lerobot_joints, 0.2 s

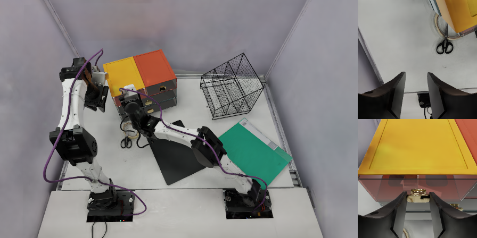R joints 60 141 120 13 40 3, 427 226 210, 94 34 -9, 34 -94 3, 35. L joints 8 107 114 -82 4 16, 361 358 229, 27 -2 -96, -14 -99 -2, 32. Camera -162 9 970, 53 -1 -85, -2 -100 0
{"right_j1.pos": 60.1, "right_j2.pos": 141.1, "right_j3.pos": 120.4, "right_j4.pos": 13.5, "right_j5.pos": 40.2, "right_j6.pos": 2.9, "right_grip.pos": 39, "left_j1.pos": 7.7, "left_j2.pos": 107.1, "left_j3.pos": 114.2, "left_j4.pos": -82.0, "left_j5.pos": 3.8, "left_j6.pos": 15.8, "left_grip.pos": 36}

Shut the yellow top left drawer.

{"right_j1.pos": 59.1, "right_j2.pos": 144.0, "right_j3.pos": 125.0, "right_j4.pos": 11.2, "right_j5.pos": 38.1, "right_j6.pos": 4.2, "right_grip.pos": 0, "left_j1.pos": 7.8, "left_j2.pos": 106.7, "left_j3.pos": 112.6, "left_j4.pos": -80.2, "left_j5.pos": 5.0, "left_j6.pos": 17.2, "left_grip.pos": 36}
